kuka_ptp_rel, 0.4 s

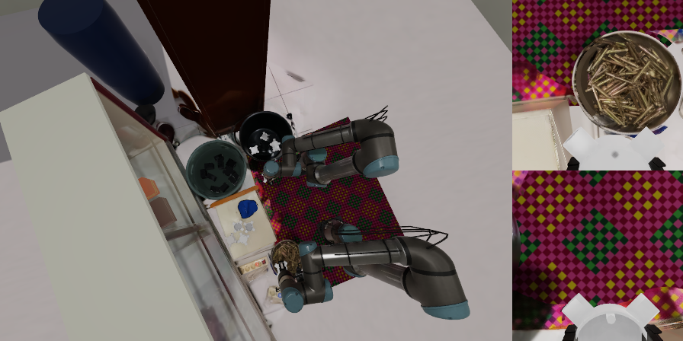R joints 72 -106 143 -127 -92 -15, 318 -224 281, -1 -4 -100, 4 100 -4, 52. L joints 81 -99 117 -107 -93 -7, 415 305 407, -2 -4 -100, 4 100 -4, 52. Camera 450 -31 1459, -6 -21 -98, -95 30 -1

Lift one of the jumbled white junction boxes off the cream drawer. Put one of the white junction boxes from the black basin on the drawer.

R: PTP_REL {A1 16.59, A2 10.34, A3 -11.51, A4 1.89, A5 0.27, A6 16.32}
R: GRIP(11.7)
L: PTP_REL {A1 0.06, A2 -0.04, A3 -0.02, A4 0.06, A5 0.00, A6 0.05}
L: GRIP(11.3)
